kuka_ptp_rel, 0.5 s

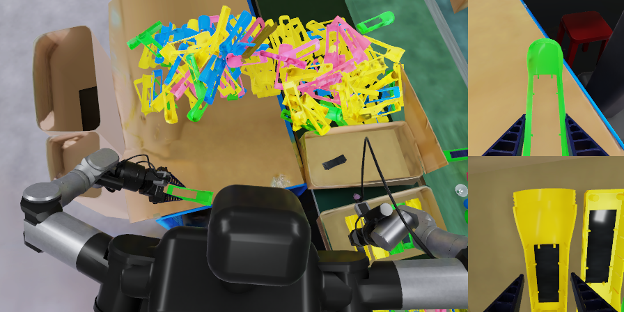R joints -29 -102 77 -122 -63 35 -61, 146 -424 34, 4 1 -100, 28 -96 0, 51. L joints -40 74 -74 -82 -26 -55 36, 259 196 70, -11 -83 -54, -99 12 1, 41. Camera 12 13 1231, 32 1 -95, 6 -100 1

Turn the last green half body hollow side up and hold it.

R: PTP_REL {A1 -7.19, A2 -19.84, A3 -7.77, A4 -11.33, A5 -25.97, A6 6.52, A7 -12.43}
R: GRIP(51.2)
L: PTP_REL {A1 -0.51, A2 -2.03, A3 0.65, A4 -6.64, A5 15.17, A6 -1.54, A7 -21.59}
L: GRIP(30.7)
